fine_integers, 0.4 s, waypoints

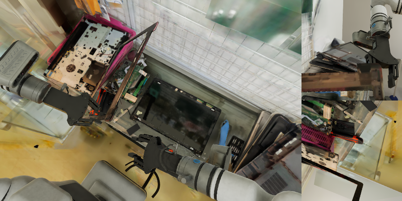R 304 -108 295, -10 86 -50, -90 -29 -32, 39. L 317 9 325, 17 -92 -34, -98 -20 7, 17. Camera 289 -170 775, 29 19 -94, 52 -86 -1
30378,-10801,29524,-18878,11189,7675,3911,31724,856,32511,16529,-12803,10873,1733

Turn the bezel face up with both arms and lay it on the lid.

31187,-7505,32524,-14269,12603,10437,3920,32332,-1114,37011,12622,-11845,11925,0
